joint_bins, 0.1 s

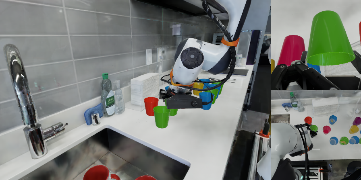R joints -40 7 24 -153 -127 148 154, 434 -173 81, 46 -54 -70, 77 64 1, 77. Camera 103 470 375, 63 -71 -31, -75 -66 -4

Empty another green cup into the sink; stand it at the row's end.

128 114 127 125 147 138 110 107
